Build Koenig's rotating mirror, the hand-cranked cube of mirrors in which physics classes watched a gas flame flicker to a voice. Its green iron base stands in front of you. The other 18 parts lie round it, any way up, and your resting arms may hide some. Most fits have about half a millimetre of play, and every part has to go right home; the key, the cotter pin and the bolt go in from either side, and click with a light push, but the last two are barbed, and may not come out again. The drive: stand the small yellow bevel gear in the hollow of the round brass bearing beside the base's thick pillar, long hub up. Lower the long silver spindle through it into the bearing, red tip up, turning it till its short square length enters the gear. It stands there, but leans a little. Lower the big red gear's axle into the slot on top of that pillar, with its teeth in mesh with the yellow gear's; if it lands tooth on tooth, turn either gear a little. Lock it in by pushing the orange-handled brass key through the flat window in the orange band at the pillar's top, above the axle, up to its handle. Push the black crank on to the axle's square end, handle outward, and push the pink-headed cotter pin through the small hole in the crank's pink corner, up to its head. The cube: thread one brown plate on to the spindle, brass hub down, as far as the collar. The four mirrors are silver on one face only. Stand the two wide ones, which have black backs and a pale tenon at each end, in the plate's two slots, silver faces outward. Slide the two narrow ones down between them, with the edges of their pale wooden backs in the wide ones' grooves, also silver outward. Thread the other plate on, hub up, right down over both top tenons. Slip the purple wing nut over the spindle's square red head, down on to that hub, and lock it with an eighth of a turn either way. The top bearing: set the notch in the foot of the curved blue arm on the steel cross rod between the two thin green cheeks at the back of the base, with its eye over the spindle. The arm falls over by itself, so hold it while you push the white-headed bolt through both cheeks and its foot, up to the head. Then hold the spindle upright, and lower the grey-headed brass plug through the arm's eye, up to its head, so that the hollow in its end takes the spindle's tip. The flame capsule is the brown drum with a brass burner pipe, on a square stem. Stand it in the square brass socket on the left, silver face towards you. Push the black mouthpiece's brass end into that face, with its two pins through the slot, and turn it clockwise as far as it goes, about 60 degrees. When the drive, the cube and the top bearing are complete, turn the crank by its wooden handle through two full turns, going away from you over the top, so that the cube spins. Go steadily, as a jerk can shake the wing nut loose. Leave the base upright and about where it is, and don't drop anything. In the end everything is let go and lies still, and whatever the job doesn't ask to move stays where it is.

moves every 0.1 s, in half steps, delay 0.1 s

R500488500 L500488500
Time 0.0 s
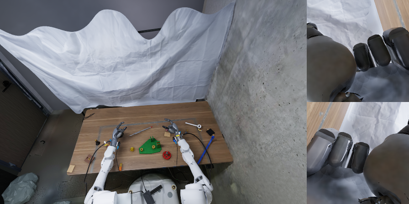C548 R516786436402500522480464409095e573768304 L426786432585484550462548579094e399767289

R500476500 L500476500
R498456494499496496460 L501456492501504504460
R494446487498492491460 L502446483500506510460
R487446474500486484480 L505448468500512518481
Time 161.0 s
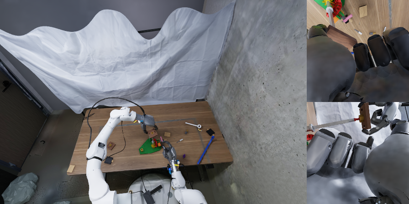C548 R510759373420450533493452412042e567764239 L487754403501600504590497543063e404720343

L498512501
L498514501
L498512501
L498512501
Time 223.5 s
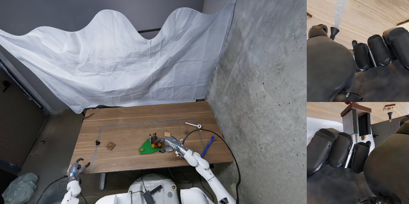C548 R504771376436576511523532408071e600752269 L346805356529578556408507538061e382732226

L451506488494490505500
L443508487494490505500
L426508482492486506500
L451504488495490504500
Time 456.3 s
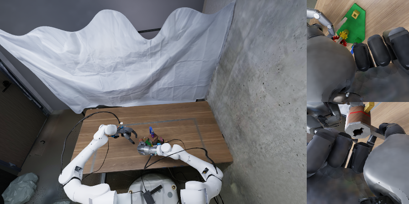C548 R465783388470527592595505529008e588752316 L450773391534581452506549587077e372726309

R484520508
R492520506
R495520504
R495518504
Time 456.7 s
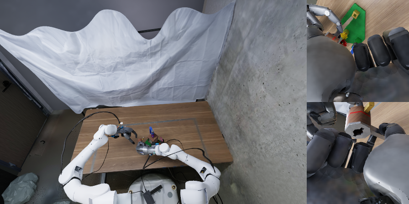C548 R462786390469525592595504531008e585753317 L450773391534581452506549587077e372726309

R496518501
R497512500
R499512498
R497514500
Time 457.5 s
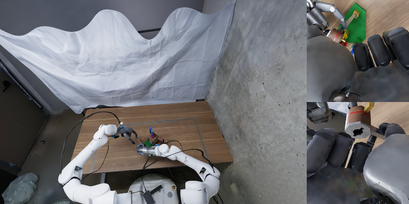C548 R462791390469526592595504531008e585754317 L450773391534581452506549587077e372725309

R501500504
hold
hold
hold
hold
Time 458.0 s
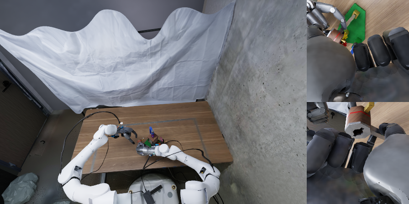C548 R462791390469525592595504531008e585753317 L450773391534581452506549587077e372724309

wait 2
R500502500503500500494
R502504499
R503510495
R503514495500498500494
R502514496
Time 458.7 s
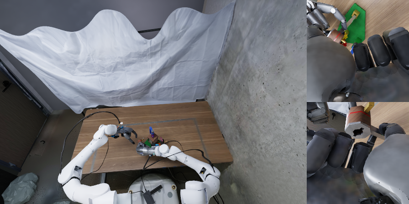C548 R462791390469523592595503531008e585754317 L450773391534581452506549587077e372724309

R503514495
R501514494
R502516496
R502520496
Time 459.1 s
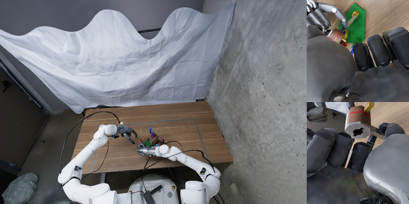C548 R462792390468523592595504532008e585754316 L450773391534581452506549587077e372724309

R503526495
R500500500500500500494
R500500500
hold
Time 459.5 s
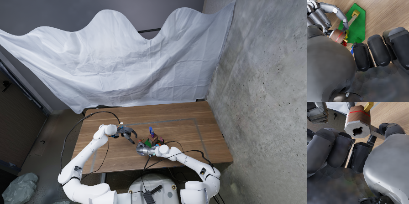C548 R462792391468521592595504532008e585754316 L450773391534581452506549587077e372724309

hold
hold
R503502495500500503494
R504506489502502506494
R505510491
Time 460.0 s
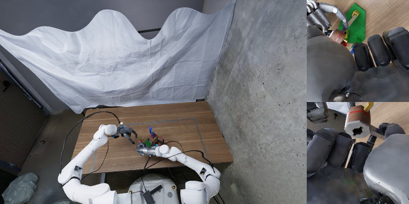C548 R462792391468521592595505532008e585754316 L450773391534581452506549587077e372724309

R504512492
R503512495
R505512493
R504512492
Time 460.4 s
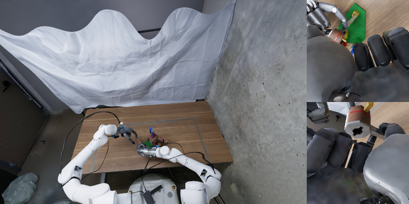C548 R462792390468519593595506531008e586755314 L450773391534581452506549587077e372724309

R502512490
R501512492
R498512491
R499512496
R500512497
R503512497
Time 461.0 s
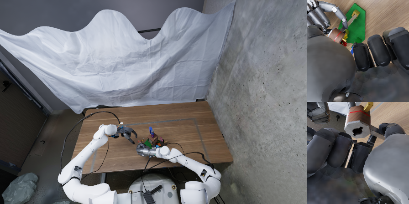C548 R462792390468519593595507531008e586755314 L450773391534581452506549587077e372724309

R507512497
R508510494
R506510492
R504510492
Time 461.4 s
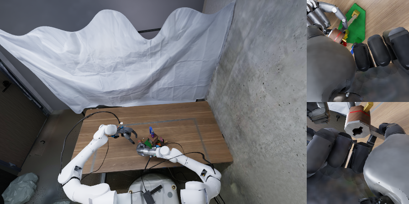C548 R462792390468519593595507531008e586755314 L450773391534581452506549587077e372724309

R501512492
R501512494
R502512496
R502512496
R503512495
R503512495
R503510495
R500500500500500500495
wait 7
R500498500
R500496500
R500492497
R500488497
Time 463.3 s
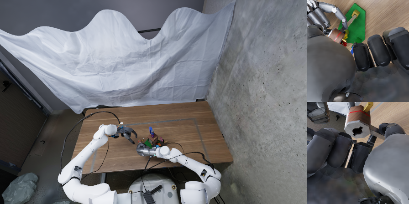C548 R462792390468519593595506531008e586755314 L450773391534581452506549587077e372724309

R500488497500500500495
R502490499499500498495
R502492499
R500490503
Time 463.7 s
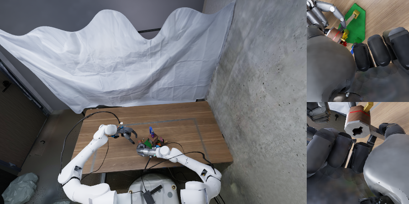C548 R462791389468521593595506531008e586754314 L450773391534581452506549587077e372724309

R500492503
R498494501
R498494501
R498494501
R498494501
R498494501
R498494501
hold
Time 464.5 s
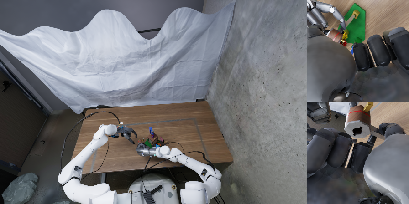C548 R462791390468520593595506531008e587754315 L450773391534581452506549587077e372724309

hold
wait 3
R500504500
R500508500
R502512499
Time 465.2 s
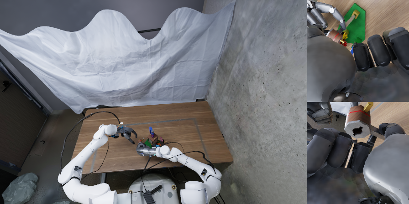C548 R462790390468520593595506531008e587754315 L450773391534581452506549587077e372724309

R502516499498500501495
R502518496
R502520496
R501518494
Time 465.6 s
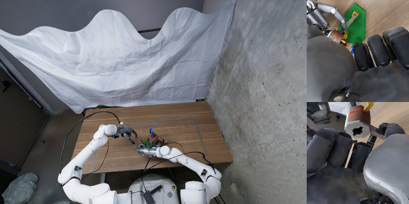C548 R462791390468519593595507531008e586754314 L450773391534581452506549587077e372724309

R500518497
R499522496
R501528494
R502528493
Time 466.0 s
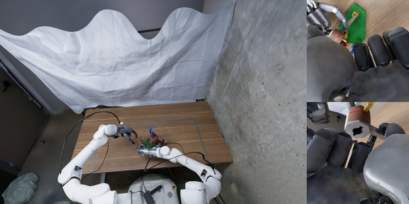C548 R462792391468518593595507531008e586755314 L450773391534581452506549587077e372724309

R500500500500500500495
hold
hold
hold
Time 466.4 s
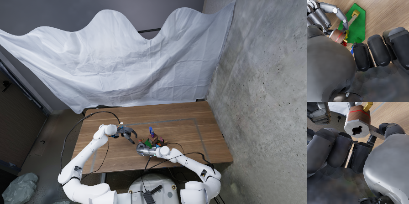C548 R462792391468518593595508531008e586755314 L450773391534581452506549587077e372724309

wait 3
R500498500
R500494500
R500492497
R502490496501502502495
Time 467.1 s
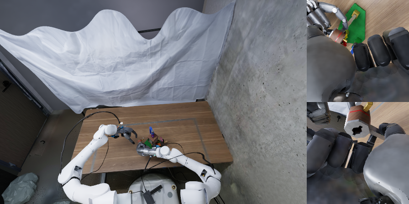C548 R462792391468518593595508531008e586755314 L450773391534581452506549587077e372724309

R503492497
R502498493
R502500496
hold
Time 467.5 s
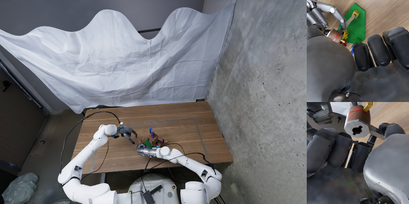C548 R462791390469518593595508530008e587755313 L450773391534581452506549587077e372724309

hold
hold
R500502500501500502495
R500506500
R501512502
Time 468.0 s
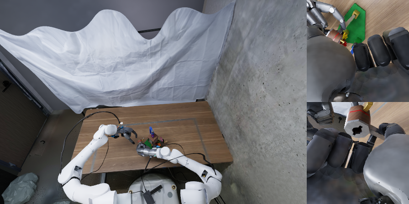C548 R462790390469517593595509530008e587755313 L450773391534581452506549587077e372724309

R502514499
R500512500
R499512498
R499514498
